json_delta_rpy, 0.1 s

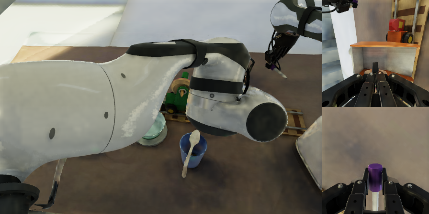R 769 -362 88, 2 7 -100, 60 -80 -4, 20. L 509 -162 182, 78 -5 -63, -62 5 -78, 1. Camera 9 2 705, 63 8 -77, 9 -100 -3

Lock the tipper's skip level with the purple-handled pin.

{"right": {"position": {"x": -1.9, "y": 1.4, "z": 12.2}, "rotation": {"roll": 1.8, "pitch": 0.4, "yaw": -2.3}, "grip": 0.00}, "left": {"grip": 0.00}}
